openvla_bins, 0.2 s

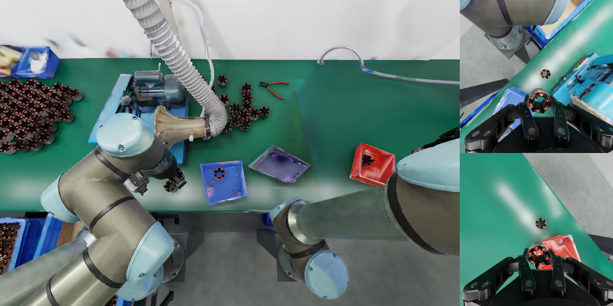R 701 -3 650, -1 32 95, -67 70 -25, 49. L -176 71 592, 0 32 95, -71 -66 22, 49. Camera 788, 0 -32 -95

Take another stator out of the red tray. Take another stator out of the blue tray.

133 129 132 129 129 130 102 120 130 132 128 128 128 102
